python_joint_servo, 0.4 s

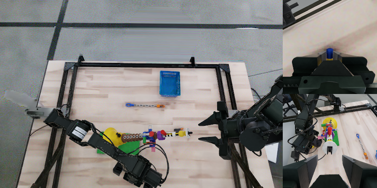R joints 43 68 82 -62 35 -141, -121 -185 347, 4 80 -60, 99 -12 -9, 48. L joints -29 143 117 -64 17 -93, -277 66 14, -24 13 -96, 44 90 1, 12. Camera -296 25 1045, 42 0 -91, 1 -100 0
right.servo_j([0.758, 1.189, 1.437, -1.086, 0.608, -2.463])
right.gripper.move(0.048)
left.servo_j([-0.500, 2.492, 2.034, -1.122, 0.289, -1.621])
left.gripper.move(0.012)

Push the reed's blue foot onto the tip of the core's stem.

right.gripper.move(0.049)
left.servo_j([-0.501, 2.477, 2.103, -1.206, 0.289, -1.622])
left.gripper.move(0.000)
